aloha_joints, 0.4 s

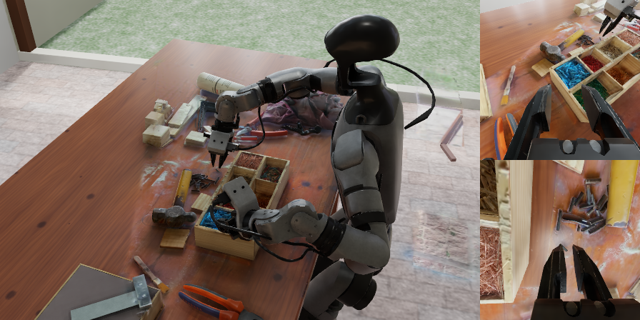R joints -88 -25 78 40 18 24 60, 369 -29 33, 10 24 -97, 97 19 15, 12. L joints 23 54 54 -34 -41 51 -52, 223 257 126, 72 -46 -53, -53 -85 1, 40. Camera -68 951 837, 28 -75 -59, -94 -35 0
[0.397, 0.951, 0.938, -0.586, -0.723, 0.894, -0.903, 0.50, -1.537, -0.445, 1.362, 0.695, 0.313, 0.418, 1.046, 0.15]

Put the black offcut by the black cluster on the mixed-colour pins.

[0.397, 0.951, 0.938, -0.586, -0.723, 0.894, -0.903, 0.50, -1.574, -0.355, 1.468, 0.969, 0.160, -0.088, 1.163, 0.24]
